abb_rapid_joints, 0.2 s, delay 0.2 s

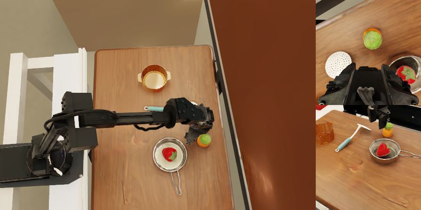R joints 5 29 -5 4 67 28, 389 40 72, 2 2 -100, -43 -90 -2, 45. Camera 277 -122 829, 3 30 -95, 100 -10 0
MoveAbsJ [5.3,29.1,-5.2,3.8,66.8,28.1], vmax, fine, tool0;
g_MoveTo 45.2;

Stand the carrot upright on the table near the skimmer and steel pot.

MoveAbsJ [0.2,42.7,-28.4,3.0,76.9,30.5], vmax, fine, tool0;
g_MoveTo 45.8;
